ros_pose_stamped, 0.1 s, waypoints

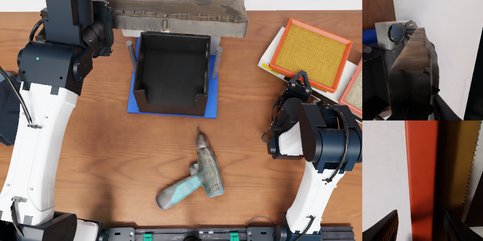R 455 -334 83, 89 -44 -9, -7 5 -100, 42. L 444 187 380, 82 -5 -57, 57 -4 82, 20. Camera 20 31 898, 35 -1 -94, -1 -100 1
right_pose: {position: {x: 0.4553, y: -0.3338, z: 0.0833}, orientation: {x: -0.386, y: 0.628, z: -0.571, w: 0.361}}
right_gripper: {position: 0.0416}
left_pose: {position: {x: 0.4441, y: 0.1869, z: 0.3804}, orientation: {x: 0.646, y: 0.606, z: 0.320, w: 0.336}}
left_gripper: {position: 0.0196}

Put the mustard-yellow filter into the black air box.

right_pose: {position: {x: 0.4553, y: -0.3338, z: 0.0832}, orientation: {x: -0.386, y: 0.628, z: -0.572, w: 0.360}}
right_gripper: {position: 0.0369}
left_pose: {position: {x: 0.4436, y: 0.1865, z: 0.3767}, orientation: {x: 0.649, y: 0.603, z: 0.315, w: 0.340}}
left_gripper: {position: 0.0141}
